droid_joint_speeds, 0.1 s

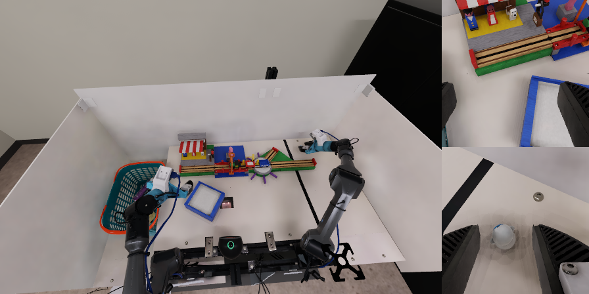R joints -35 138 -115 48 57 -84, 549 -477 41, 62 33 -72, 48 -88 2, 46. L joints 10 52 -44 -33 47 46, 276 247 211, 71 -28 -65, -35 -94 1, 90. Camera -68 77 866, 62 -3 -79, -7 -100 -1

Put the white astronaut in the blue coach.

[0.00, -0.01, 0.03, 0.01, -0.02, -0.01, 0.52, 0.00, 0.00, 0.00, 0.00, 0.00, 0.00, 0.03]
